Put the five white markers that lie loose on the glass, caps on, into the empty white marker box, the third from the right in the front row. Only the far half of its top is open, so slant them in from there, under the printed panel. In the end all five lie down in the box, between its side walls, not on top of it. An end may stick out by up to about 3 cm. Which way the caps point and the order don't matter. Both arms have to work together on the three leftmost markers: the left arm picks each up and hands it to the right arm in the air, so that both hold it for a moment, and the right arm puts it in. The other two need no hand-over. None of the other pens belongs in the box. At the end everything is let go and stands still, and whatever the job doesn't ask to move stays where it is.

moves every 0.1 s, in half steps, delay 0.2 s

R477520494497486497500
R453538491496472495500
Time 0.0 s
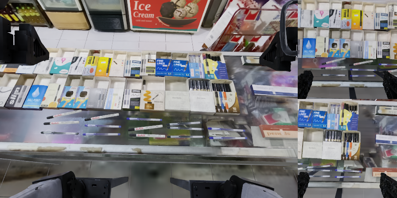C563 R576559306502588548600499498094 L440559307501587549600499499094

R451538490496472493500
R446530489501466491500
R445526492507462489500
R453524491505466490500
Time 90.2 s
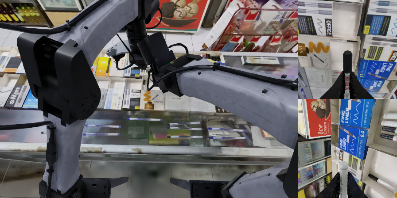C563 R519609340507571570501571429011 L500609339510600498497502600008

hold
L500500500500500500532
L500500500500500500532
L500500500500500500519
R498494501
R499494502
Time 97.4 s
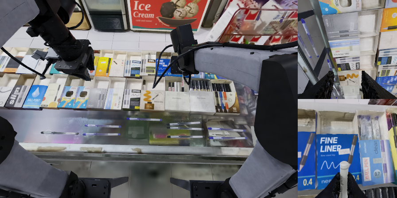C563 R542624352518582554598486488011 L457597322513599501515497599039

R503532443471504502490
R504528444473504502490
R504526446475506501490
R505524448475506501490
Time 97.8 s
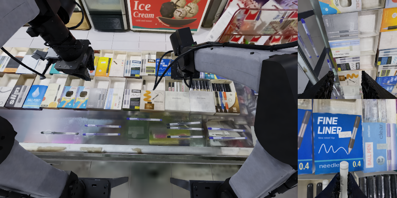C563 R541627346517588545599486491011 L457597322513599501515497599039

R503522449477506501490
R504520451477504501490
R504520453477504501490
R503518455480504502490
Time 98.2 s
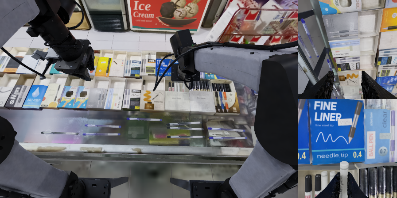C563 R542629343517590540599486492011 L457597322513599501515497599039

R502516458482502501490
R503514463484504501490
R504514465485504500490
R505512467485504500490
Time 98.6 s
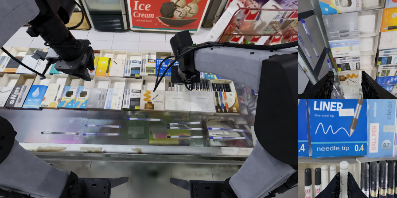C563 R541630341515592536599486493011 L457597322513599501515497599039

R505512469487504500490
R505512469487504498490
R508510470487504498490
R506510473489504499490
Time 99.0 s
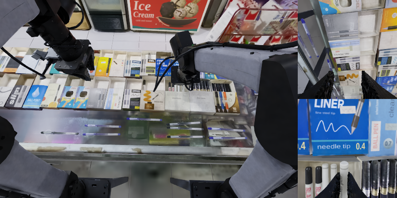C563 R541630340515593535599487493011 L457597322513599501515497599039

R504508480491504499490
R502504487
R501504491
hold
